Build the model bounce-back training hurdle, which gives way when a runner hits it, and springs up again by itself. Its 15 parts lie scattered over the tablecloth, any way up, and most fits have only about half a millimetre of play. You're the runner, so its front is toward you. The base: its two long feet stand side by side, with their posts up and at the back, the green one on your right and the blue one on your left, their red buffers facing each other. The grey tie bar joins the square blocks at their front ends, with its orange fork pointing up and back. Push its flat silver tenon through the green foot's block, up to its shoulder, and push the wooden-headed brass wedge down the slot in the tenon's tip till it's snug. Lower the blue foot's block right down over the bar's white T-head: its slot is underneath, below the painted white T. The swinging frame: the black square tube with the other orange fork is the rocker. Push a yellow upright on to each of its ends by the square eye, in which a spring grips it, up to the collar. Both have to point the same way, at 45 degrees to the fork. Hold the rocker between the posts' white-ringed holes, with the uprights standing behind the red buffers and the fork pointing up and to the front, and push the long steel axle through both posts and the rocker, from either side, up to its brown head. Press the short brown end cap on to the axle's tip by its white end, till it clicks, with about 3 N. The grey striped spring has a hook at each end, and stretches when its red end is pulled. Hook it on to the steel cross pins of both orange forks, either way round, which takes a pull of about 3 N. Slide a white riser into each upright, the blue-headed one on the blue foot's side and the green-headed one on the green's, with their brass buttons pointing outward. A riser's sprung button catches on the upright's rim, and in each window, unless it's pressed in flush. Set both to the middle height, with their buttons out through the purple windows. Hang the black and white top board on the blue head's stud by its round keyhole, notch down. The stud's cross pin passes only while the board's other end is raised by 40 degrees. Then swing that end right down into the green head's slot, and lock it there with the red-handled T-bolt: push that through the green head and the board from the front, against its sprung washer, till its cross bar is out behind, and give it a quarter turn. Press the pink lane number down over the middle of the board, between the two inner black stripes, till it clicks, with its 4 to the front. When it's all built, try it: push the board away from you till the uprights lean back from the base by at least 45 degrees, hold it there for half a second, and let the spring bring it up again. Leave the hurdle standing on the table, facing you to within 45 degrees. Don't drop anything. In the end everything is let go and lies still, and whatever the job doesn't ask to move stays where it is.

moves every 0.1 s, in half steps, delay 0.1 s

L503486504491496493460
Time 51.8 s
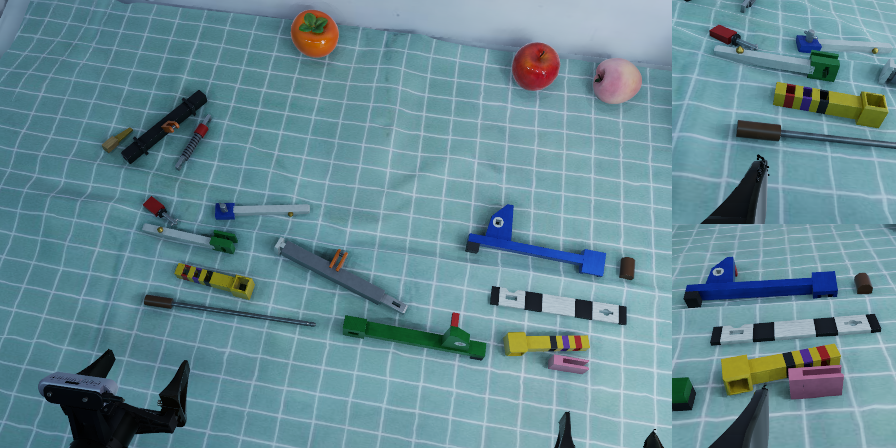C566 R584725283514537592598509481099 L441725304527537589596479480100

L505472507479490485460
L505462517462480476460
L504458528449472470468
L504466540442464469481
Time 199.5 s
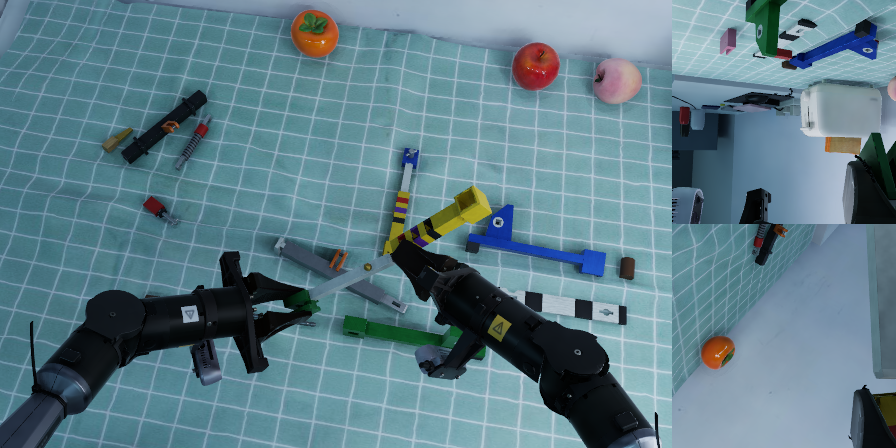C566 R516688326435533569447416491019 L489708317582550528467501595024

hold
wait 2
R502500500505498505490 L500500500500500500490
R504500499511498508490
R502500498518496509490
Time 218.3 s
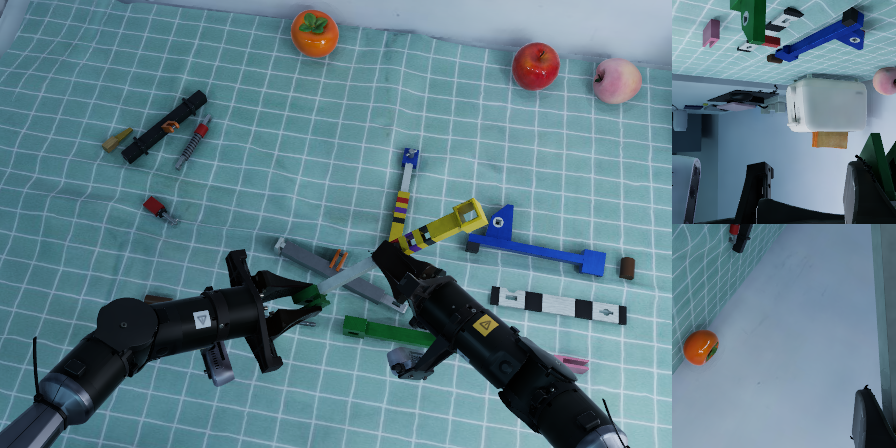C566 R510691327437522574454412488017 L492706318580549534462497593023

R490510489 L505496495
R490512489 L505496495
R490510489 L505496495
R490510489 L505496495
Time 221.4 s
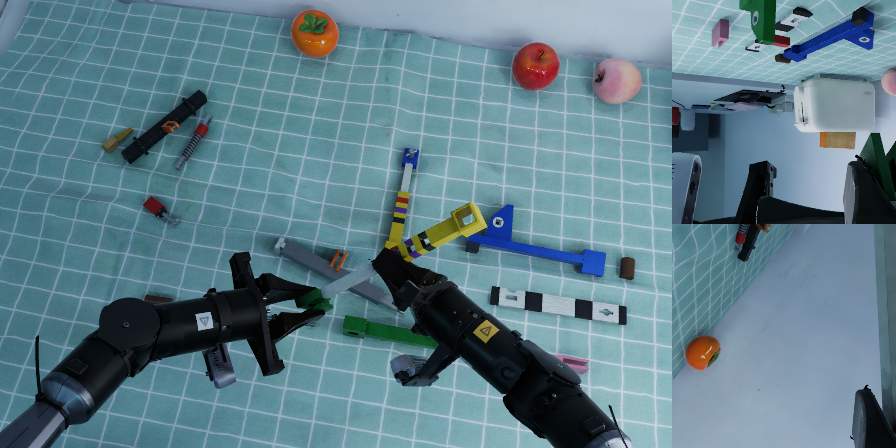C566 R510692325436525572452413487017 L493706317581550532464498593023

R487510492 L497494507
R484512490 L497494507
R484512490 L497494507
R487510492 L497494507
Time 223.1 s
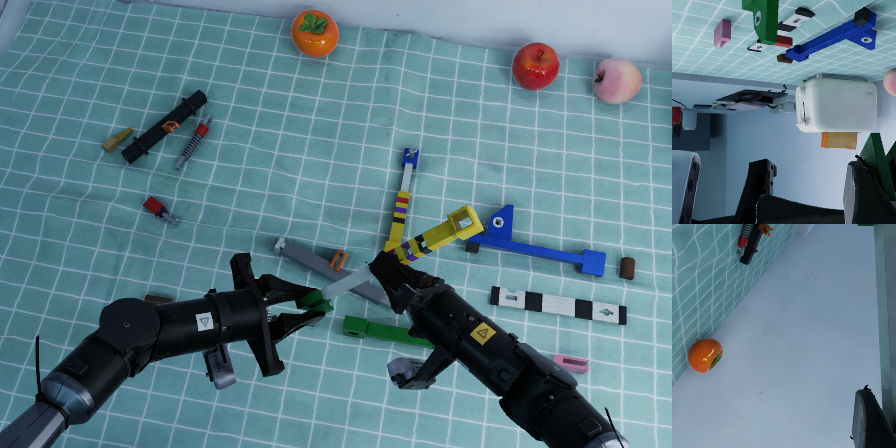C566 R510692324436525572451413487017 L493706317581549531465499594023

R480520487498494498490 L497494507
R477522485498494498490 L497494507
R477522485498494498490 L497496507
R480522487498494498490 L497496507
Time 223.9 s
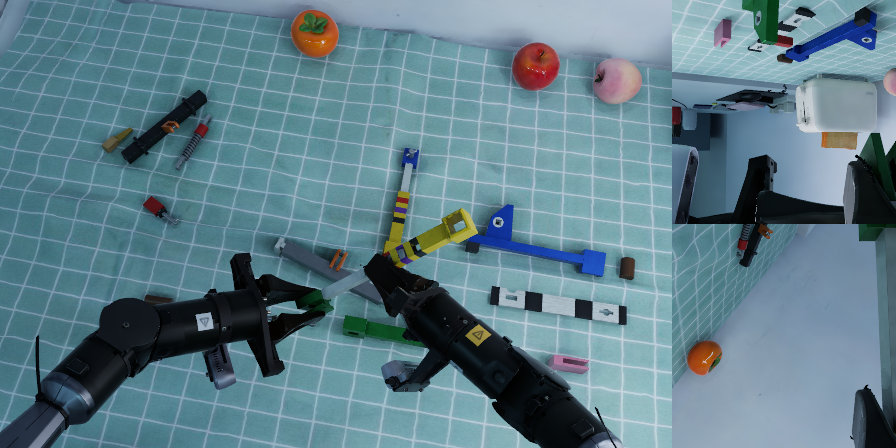C566 R508693324436525572451414487017 L493706317581549531465499594023

R486516488498494498490 L497496507
R486516488498494498490 L497496507
R486516490498494498490 L497496507
R490510491 L497496507
R497502494497498496490 L497496507
R495502495497498496518 L497494507
R495502495500498498518 L497494509
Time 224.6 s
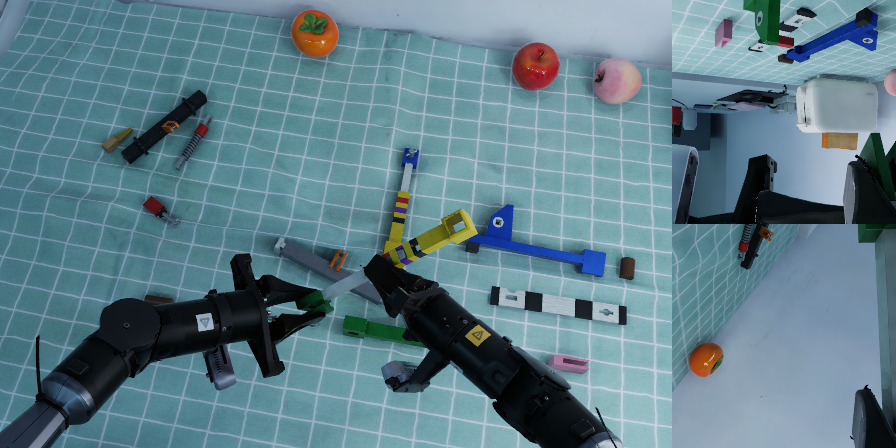C566 R508693324436526572451413488019 L493706316581549531465499594023

R495502497500498498514 L495494509
R507500505 L491506506
R511498508 L490510504
R512498510 L492510503
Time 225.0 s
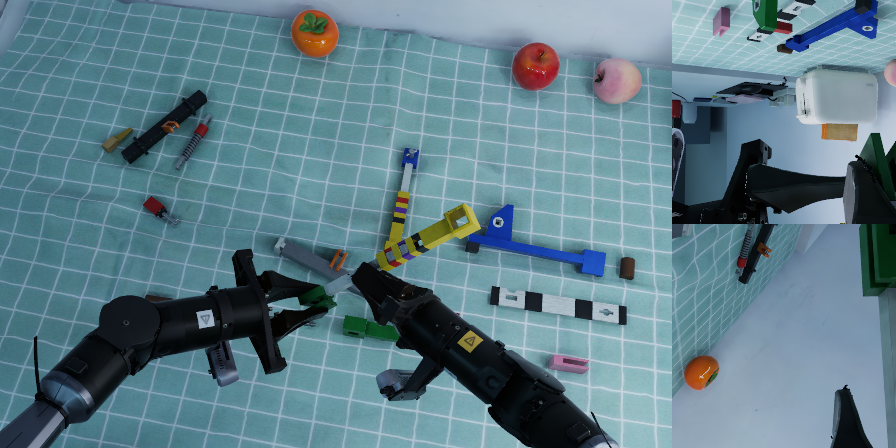C566 R505694321433527570450414486034 L494704317582548532465498594023

R510498509 L494512501
R516494512 L494510501
R518492511 L496508501
R518488511 L496504503
R518482509
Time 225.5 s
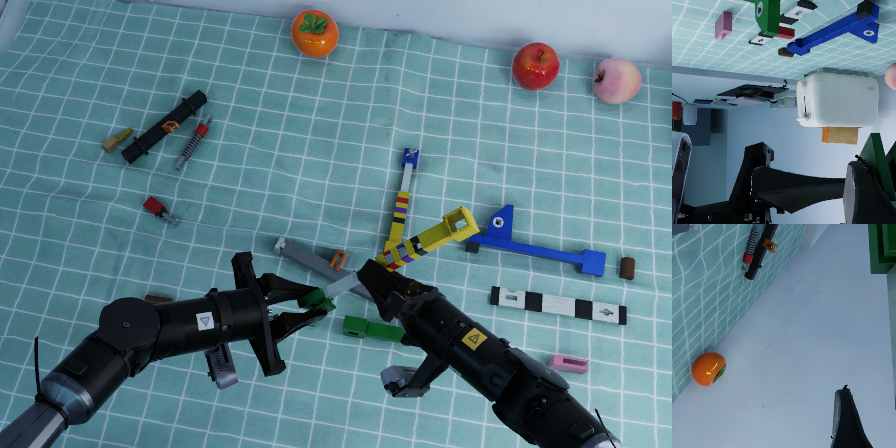C566 R507695322435528570450414488034 L494705316582548531465499594023

R520476511505500503500
R518476509505500503500
R511480508
R509482505
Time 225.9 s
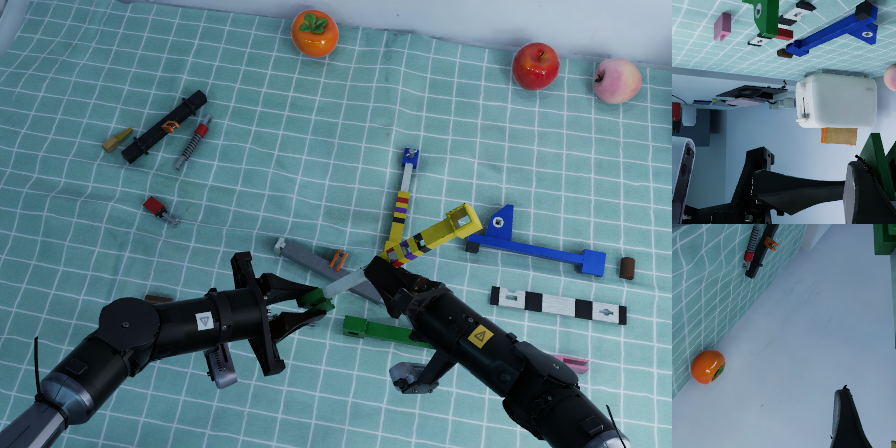C566 R509694323434528569450415487034 L493705317582548531465499594023

R507484505
R507484505
R505484505
R503486504
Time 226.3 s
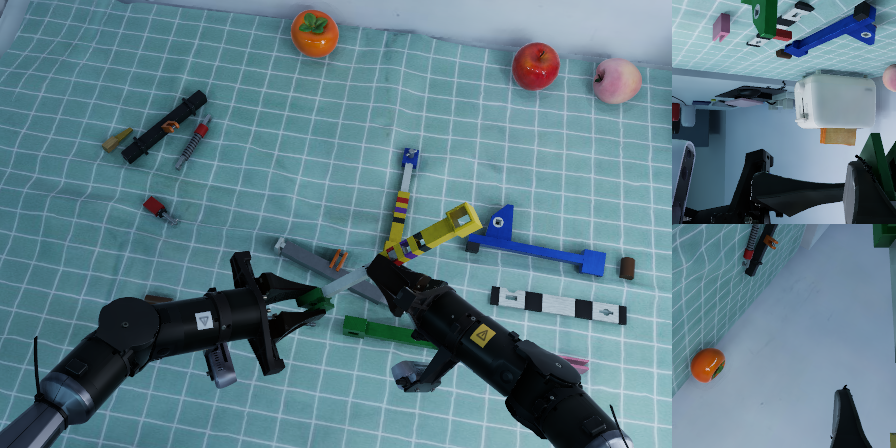C566 R510693324434528570450414487034 L493705317581549532464499593023

R500490500
R498492498
R498496500
R498496500
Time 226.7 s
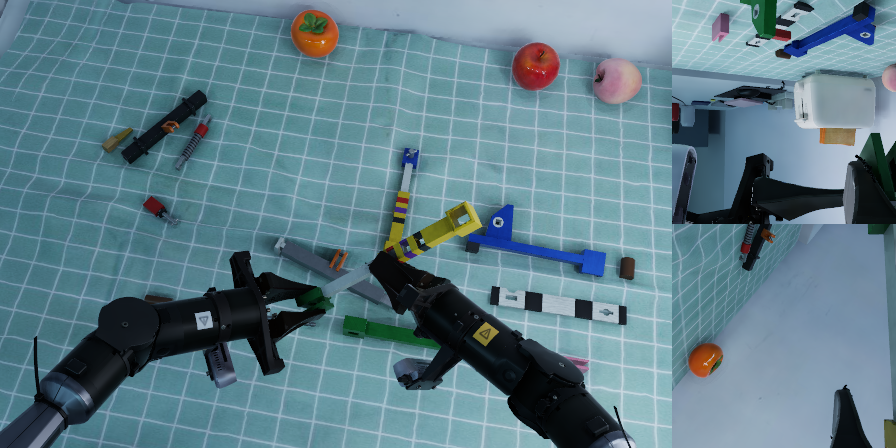C566 R510692324434527570450414487034 L493705317581549532464499593023

hold
hold
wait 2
R507490505
R514480512498500502500
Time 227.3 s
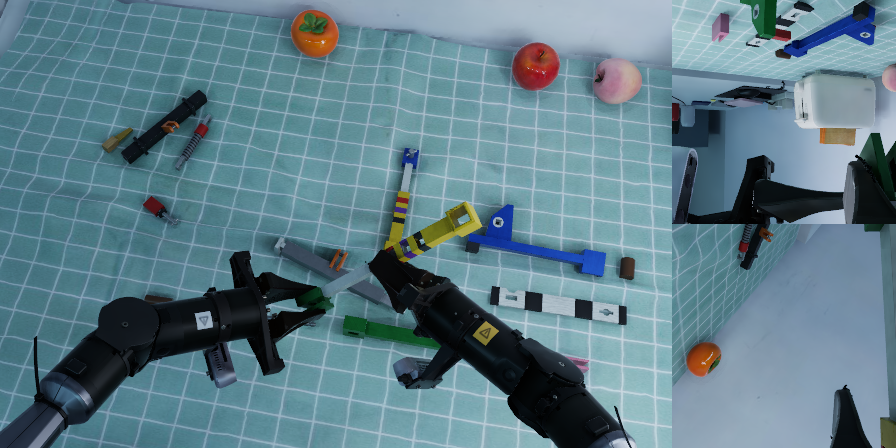C566 R510692324434527571451414487034 L493705317581549532464499593023

R512482510
R505490505
hold
hold
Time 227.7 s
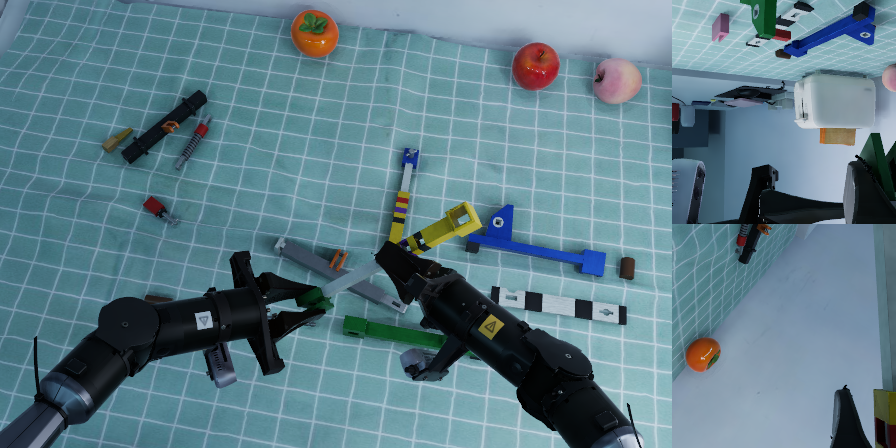C566 R512689326434527570451414487034 L493705317581549532464499593023

hold
hold
R500500500500500500465
R500500500500500500465
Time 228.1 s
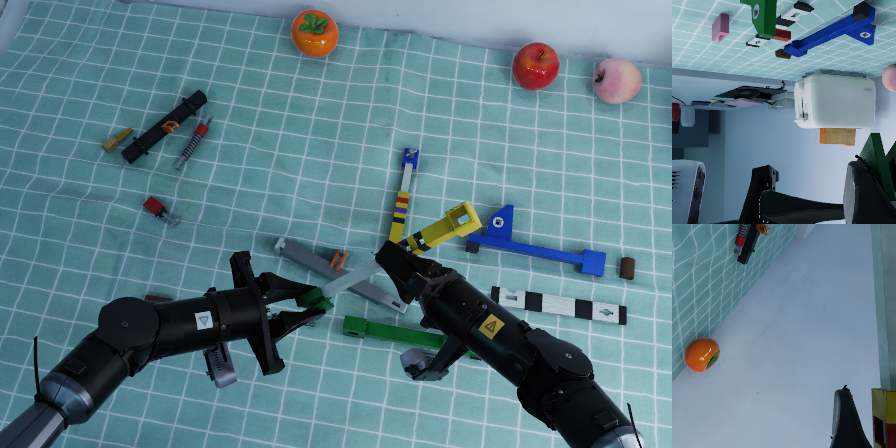C566 R512689326434527570452413487027 L493705317581549532464499593023

R500500500500500500480
R500500500500500500483
R500500500500500500483
R500500500500500500483
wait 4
R498502498
R495506497
R493508495502498500490
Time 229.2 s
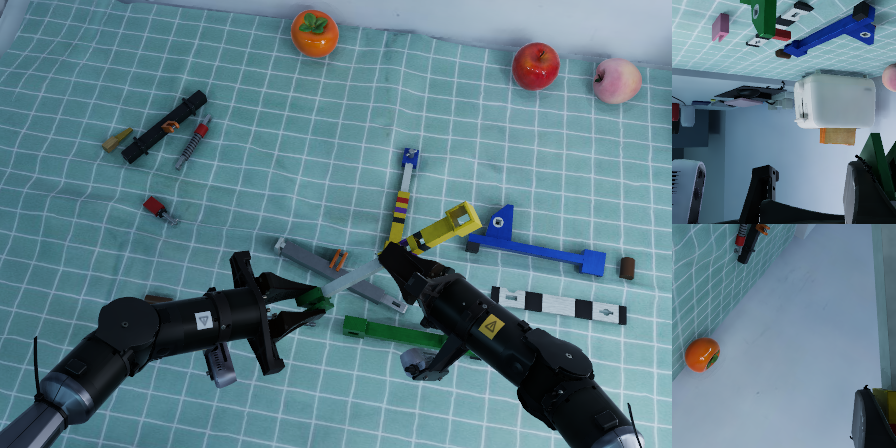C566 R512689326434526570452413487018 L493705317581549532464499593023

R491512495
R489514494
R487518492
R482520491
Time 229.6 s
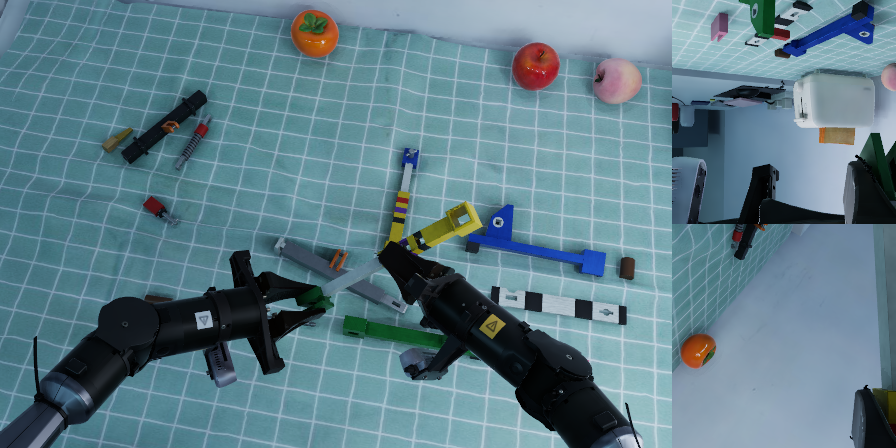C566 R512689326434525571452414486018 L493705317581548532464498593023

R480522489
R476524488
R473528484496494499490
R471530482495494497490
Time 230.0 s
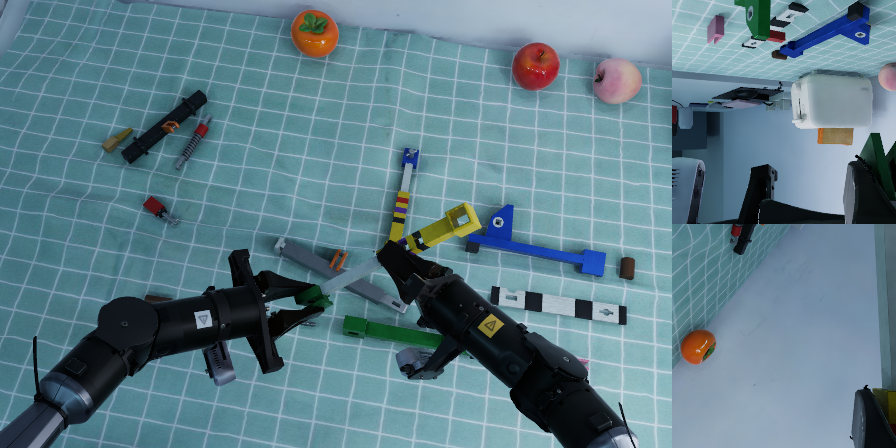C566 R512689327436524573452413486018 L493705318581549533464497593023

R470532480495492497490
R468534479495492497490 L504496497
R466536479495490497490 L504494497
R464534477495490497490 L506494497
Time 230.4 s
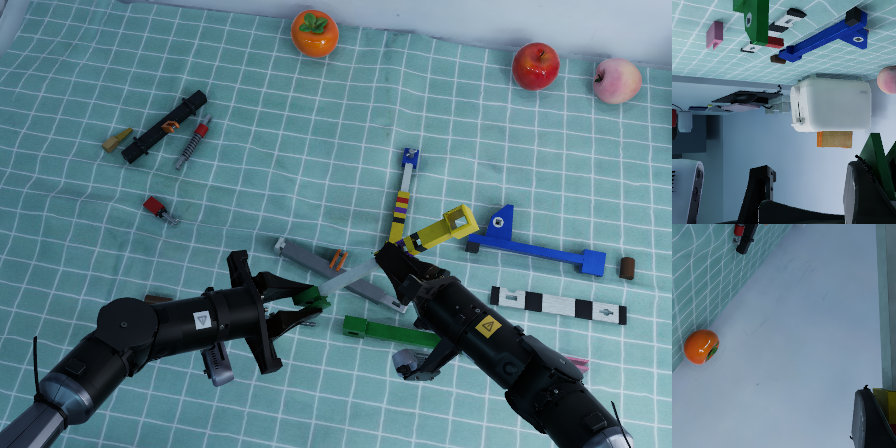C566 R511691327436524573452413487018 L492706318580550533464496593023

R462530476495490497490 L506490497
R462530476497490496490 L508490497
R459530474497488496490 L508488497
R457530473495488497490 L508488497
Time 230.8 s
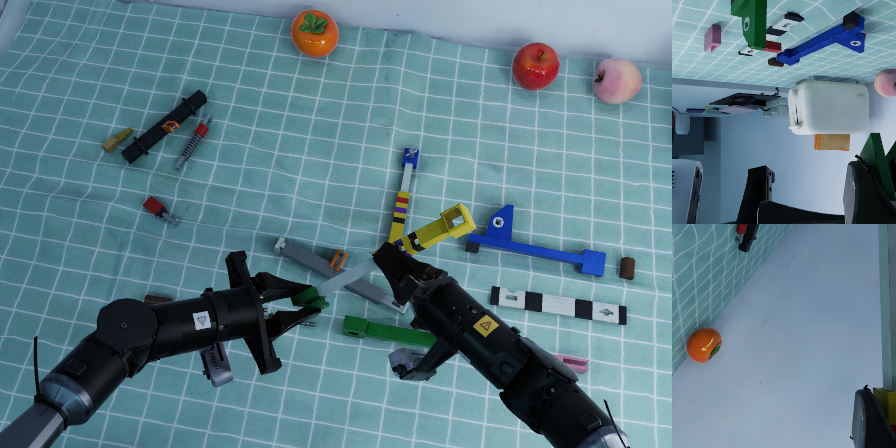C566 R511691327438524574452413487018 L492707318580550534463497593023

R455530471495488497490 L510486496
R457530471495486497490 L509486494
R458528468495486497490 L512484496499504496490
R458528468496486499490 L511484494499504496490
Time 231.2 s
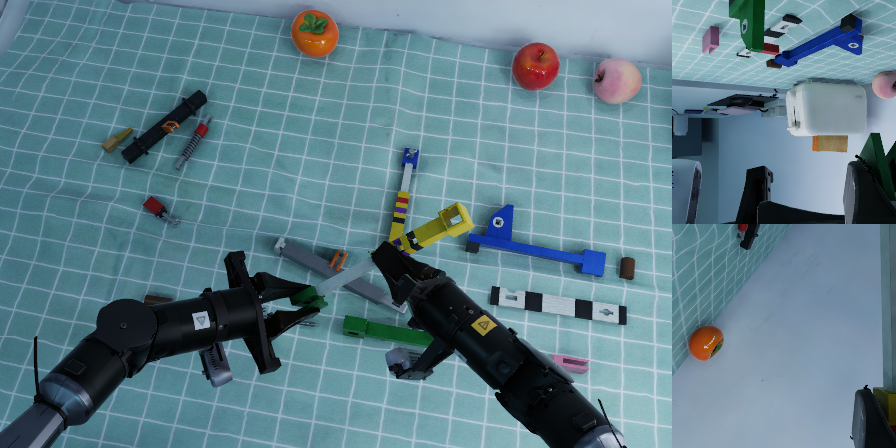C566 R510692327438524575452413488018 L491707318579550534462497593023

R458528468495486497490 L511484494499504496490
R458528468495484497490 L511484494499504496490
R458528468495484497490 L511484494499504496490
R500500500500500500490 L511484494499504496490
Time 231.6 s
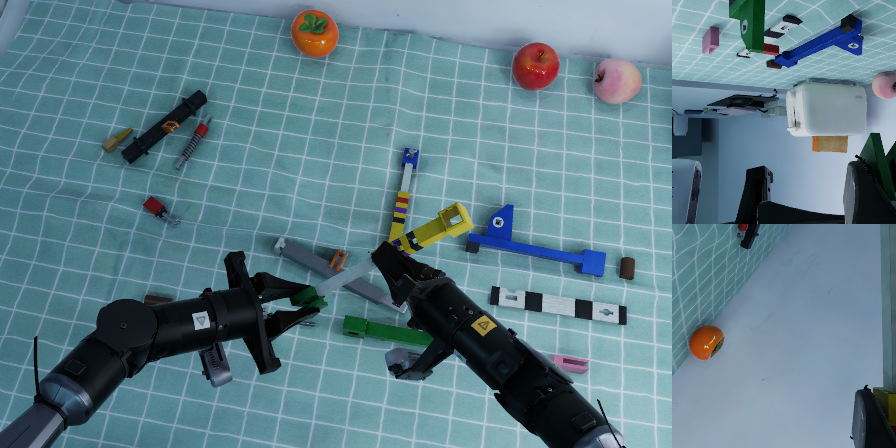C566 R510692327439524575452413488018 L491707318579550534462497593023

L512484496499504496490
R495504497 L512484496499504496490
R493504495 L511484494499504496490
R493506495 L509486494
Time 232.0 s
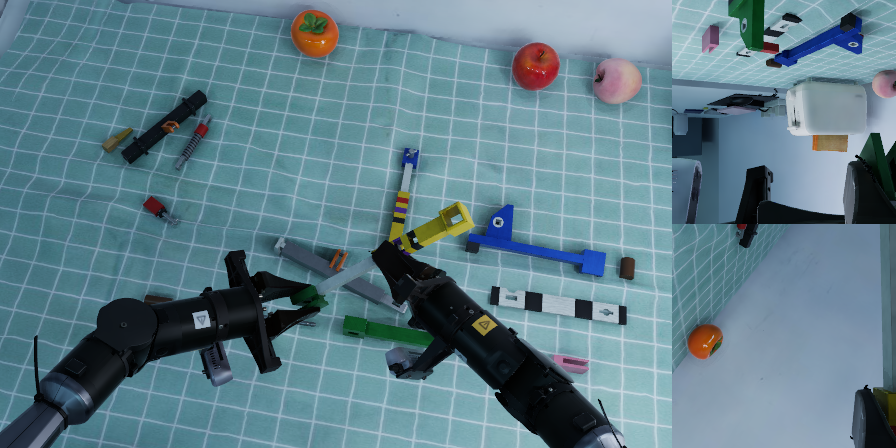C566 R511691328439523575452413488018 L492707318580550534463497593023

R493510495 L509488494
R491512495 L507492495
R491512495 L507492493
R491514493 L505494493
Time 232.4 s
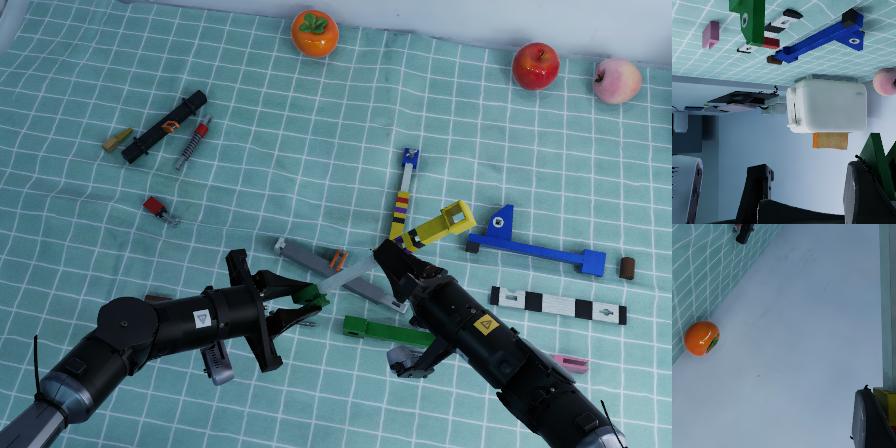C566 R511691328439523576452413487018 L492706318580550534462497593023

R491514493 L505494493
R490516491495494497490 L505494493
R492518489495492497490 L505494493
R492518487495492497490 L505494495
R492520485495490495490 L503494495
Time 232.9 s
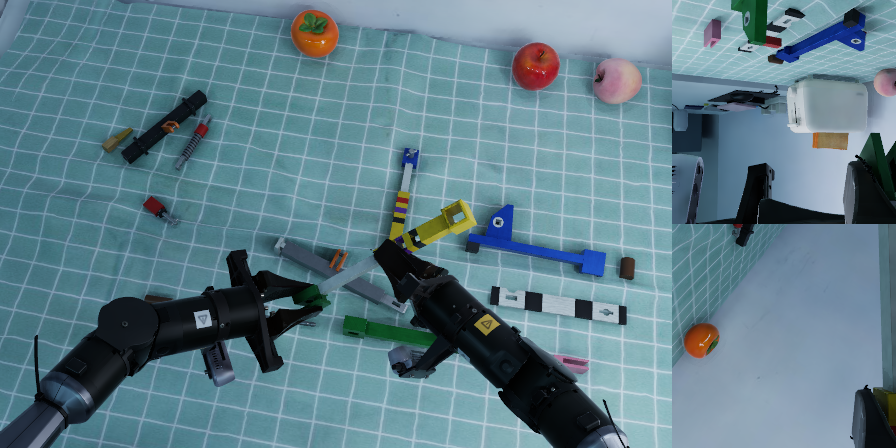C566 R511691327438523575452413487018 L492706318580550533462499593023

R488522486495492495490 L502496498
R484526486495494497490
R482526487495496497490
R482526487497496496490
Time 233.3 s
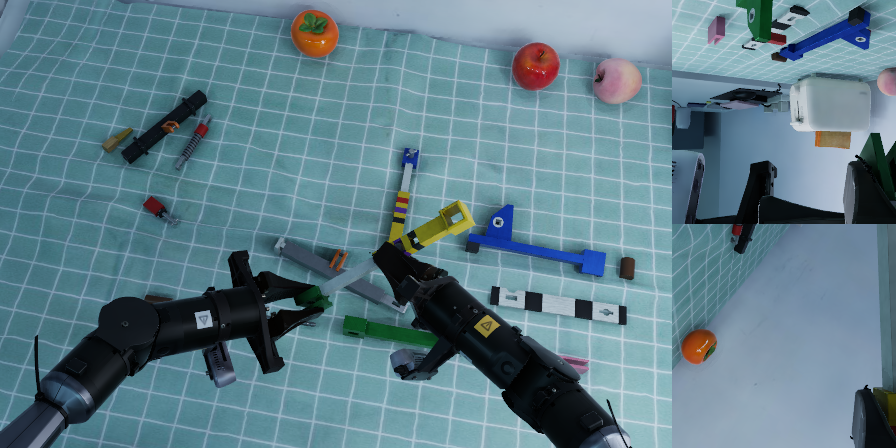C566 R511691327436523574452413486018 L493705318581549533463499593023

R484528486495496497490
R484528488493496497490
R486528488493494497490
R486528488493494495490
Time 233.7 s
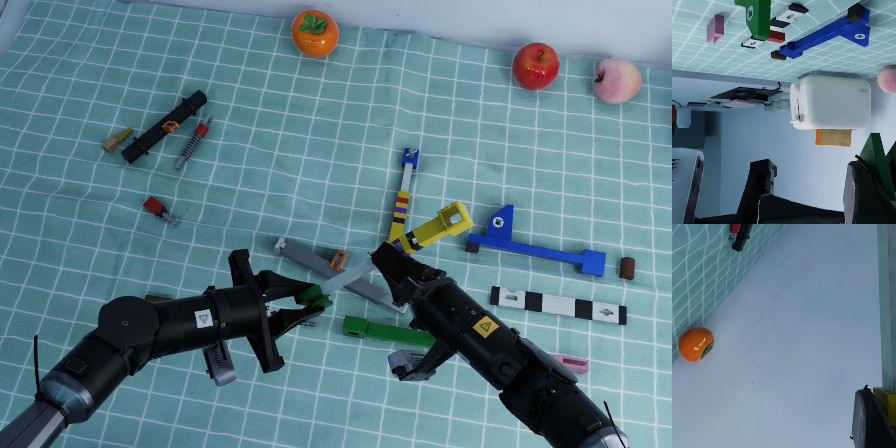C566 R510690327437522574452414485018 L493705318581549533463498593023

R486528488493496497490
R486524490493496497490
R486524490495496497490
R488524490495496497490
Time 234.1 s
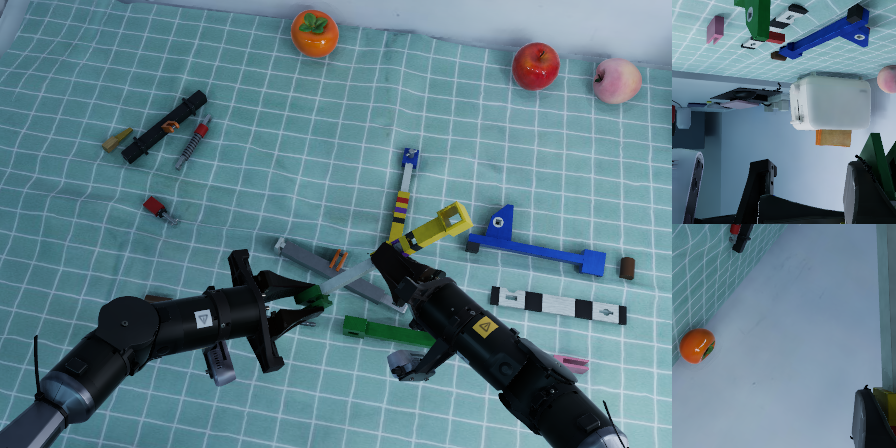C566 R510691327436523574452413485018 L493705318581549533463498593023

R488522490495496497490
R488522490495496497490
R488522490495496497490
R492522487497498494490
R493522483499498494490
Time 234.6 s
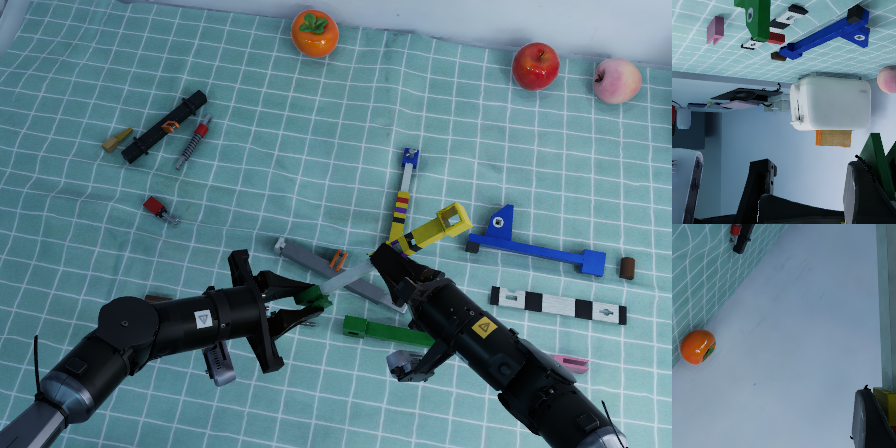C566 R510691326437523574452413486018 L493705318581549533463498593023

R489524482497498494490
R487524484497498494490
R485524484497498494490
R483524484497498494490
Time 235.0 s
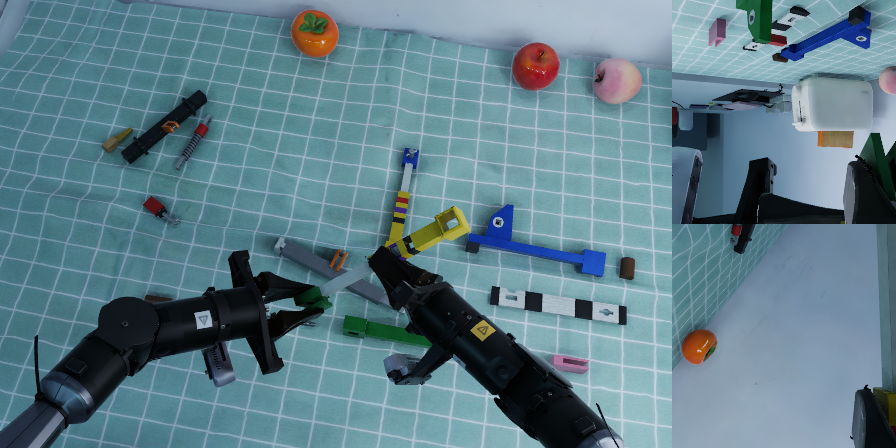C566 R509692326437522574452413486018 L493706317581549532464498593023

R483528484497496494490
R485530484497494494490
R485530484495496495490
R485530484495496495490
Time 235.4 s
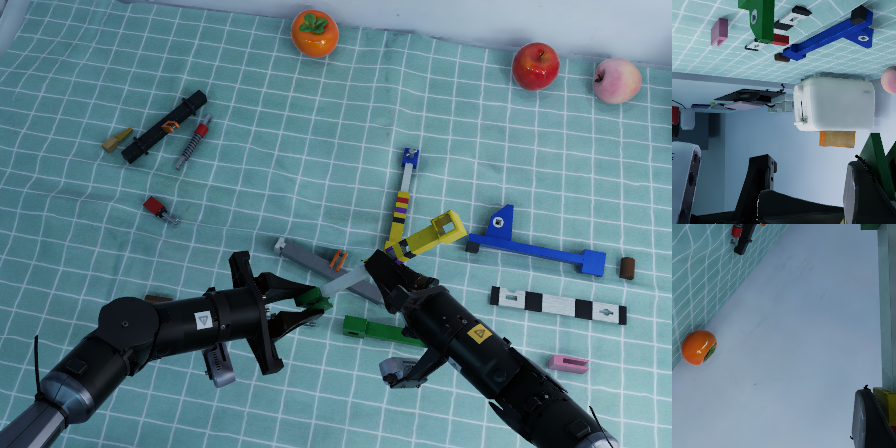C566 R508692325437522575452413486018 L493706317581549532464498593023

R481530485495494495490
R481532485495494495490
R483530484495496495490 L499498504
R486528486495496495490
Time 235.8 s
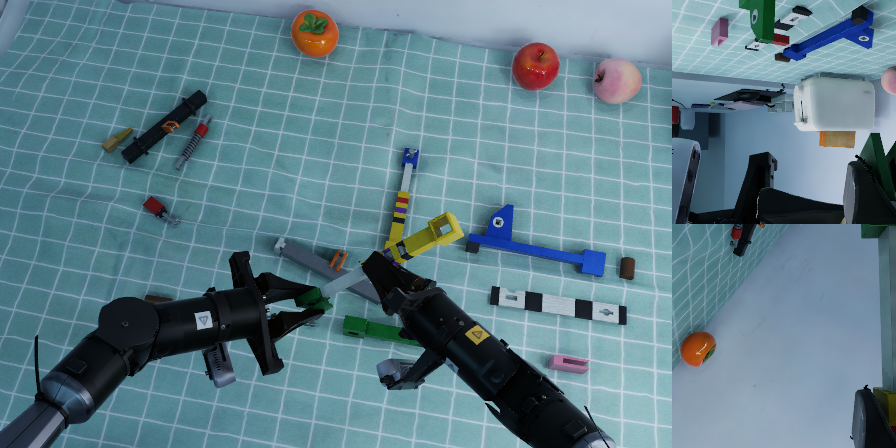C566 R507693325437522575452414485018 L493706317581549532464498593023

R488528486495496495490
R490526487495496495490
R492524487495496495490
R492524489495496495490
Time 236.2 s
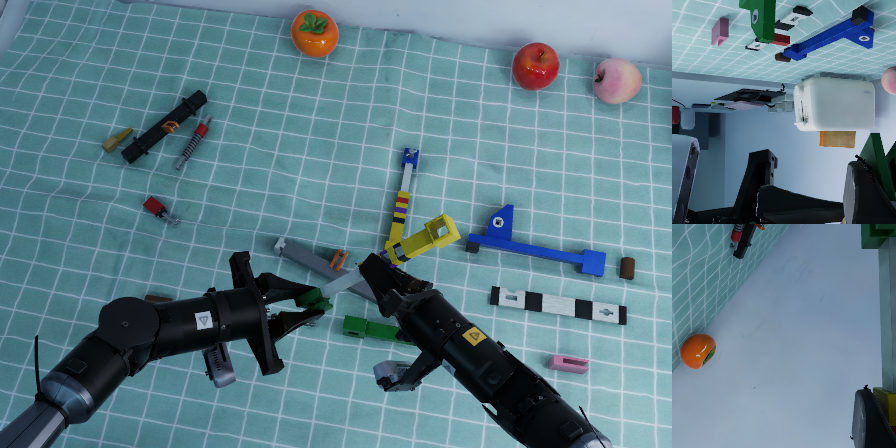C566 R507693324437522575452413485018 L493706317581549532464498593023

R492524489495496495490
R492522489495496495490
R490522489497498494490
R489520492499500492490
R486520490499500492490
R486520490497498494490
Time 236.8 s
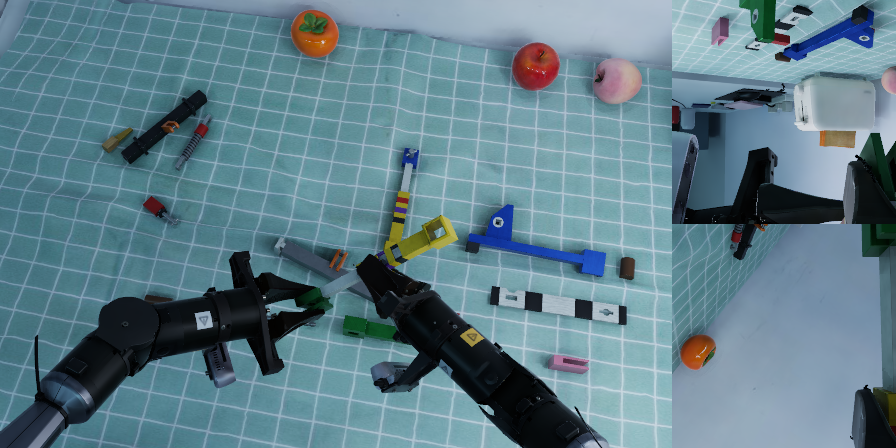C566 R506694324438522575452414485018 L493705317581549532464498593023

R493518493497498494490
R493518493497498494490
R493518493497498494490
R493518493497498494490
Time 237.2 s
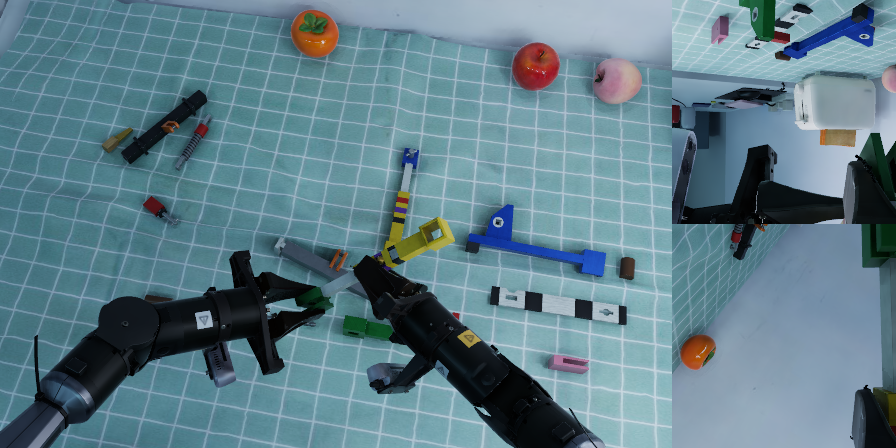C566 R505694324438522575452414485018 L493705317581549532464498593023

R492518491497496494490
R492518491497496494490
R494518491497496494490
R494518491497496494490
R500504498499498492490
R507490503501500492490
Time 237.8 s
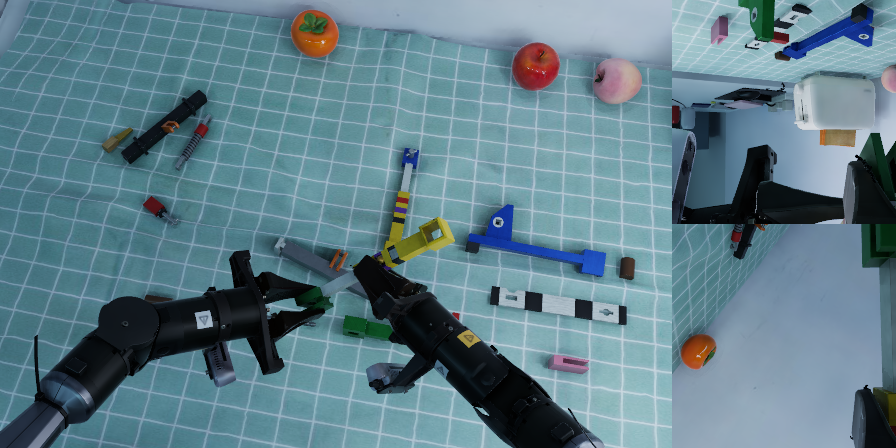C566 R505694324438522575452414486018 L493705317581549532464498593023

R506492501501500492490
R504494501501500494490
R504494501
R504494501
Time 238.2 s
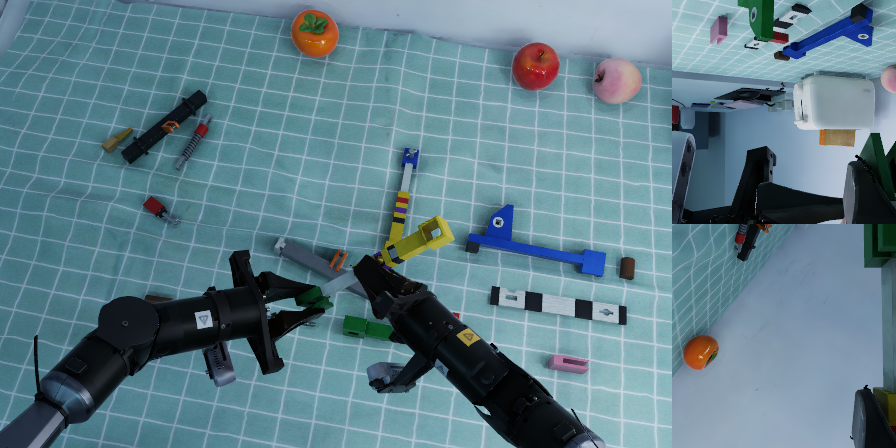C566 R505694324438523575450414486018 L493705317581549532464498593023

R504494501
R504494501
R504494501
R504496501
R504496501
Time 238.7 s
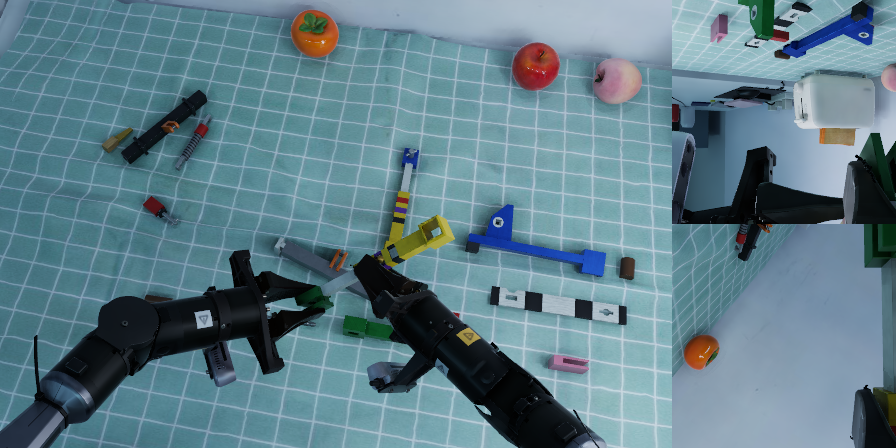C566 R505694324438524575450415486018 L493705317581549532464498593023

R502498502
hold
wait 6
R502500500500500498515
R502500500500500498515
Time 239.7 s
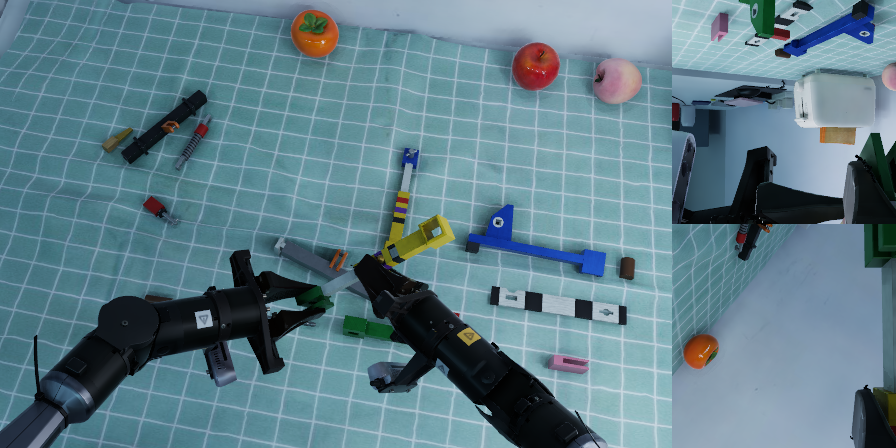C566 R505694324438524575449415486018 L493705317581548532464498593023

R500500500500500500512
R498494500499502506500
R498490500497502509500
R500492502497502509500
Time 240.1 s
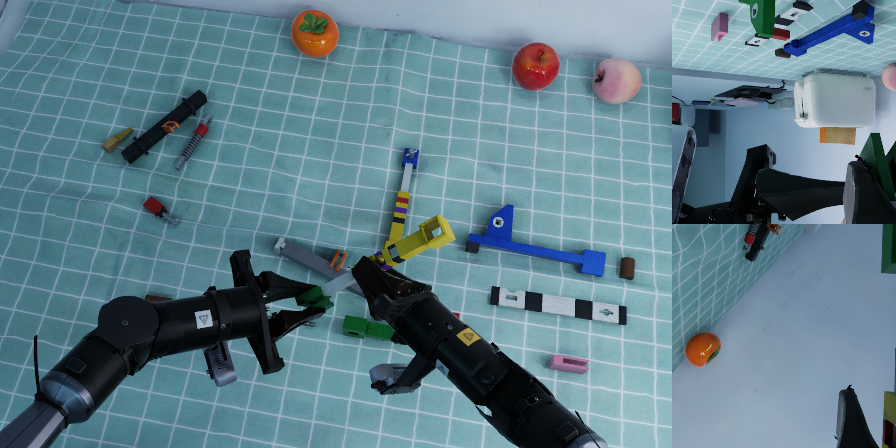C566 R506695324439526575446418484031 L493705317581548532464498593023

R510490488497502509500
R519488477
R526490463
R532496458
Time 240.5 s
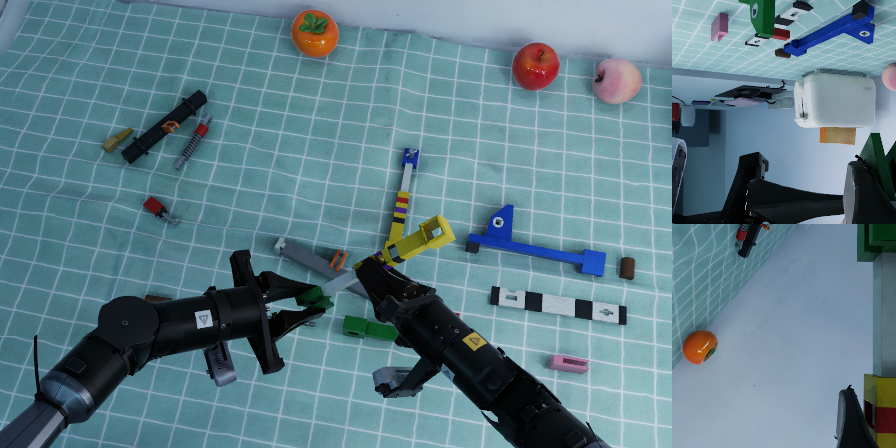C566 R507692322438524575449415485031 L493705317581548532464498593023

R525504470
R516510485
R510514496
R508514501
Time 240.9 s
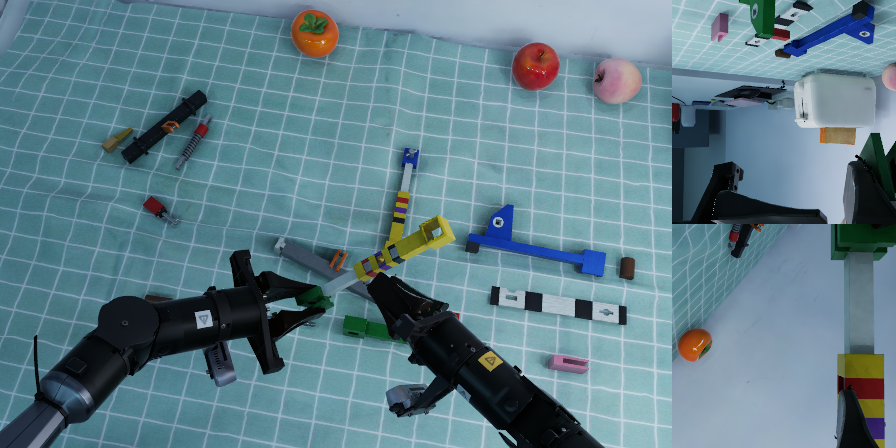C566 R510690317437522575450415484031 L493705317581548532464498593023

R508514501
R508514501
R506512501
R504506501
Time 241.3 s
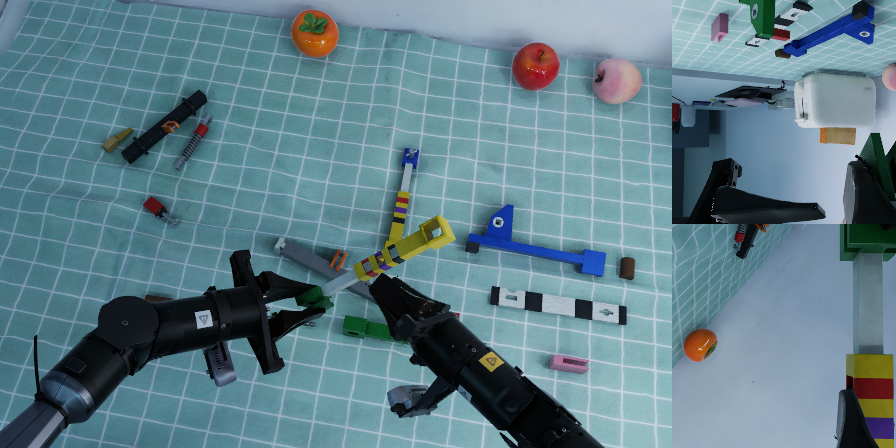C566 R510691317438524575450415485031 L493705317581548532465498593023

hold
hold
hold
hold
